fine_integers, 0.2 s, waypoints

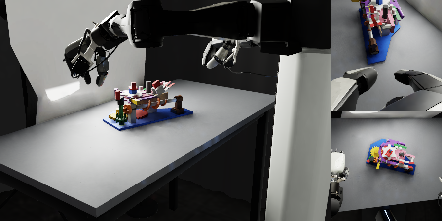R 393 -231 187, 36 65 -67, 89 -46 4, 25, tips -12 -97 79, -12 -46 85, -23 -74 14, -41 -74 7, -58 -73 -5. L 440 312 199, 6 -34 -94, 98 20 -1, 25, tips 12 -97 78, 13 -46 77, 18 -72 14, 35 -73 4, 53 -71 -3. Camera -527 1046 492, 64 -71 -31, -74 -67 0
39272,-23083,18725,-21712,-13559,-10007,2490,-1216,-9727,7950,-1225,-4646,8460,-2311,-7427,1444,-4076,-7422,741,-5801,-7273,-490,44005,31177,19927,18026,22186,-3327,2516,1205,-9715,7797,1326,-4639,7728,1825,-7240,1408,3526,-7276,428,5259,-7135,-306

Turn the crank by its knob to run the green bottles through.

done
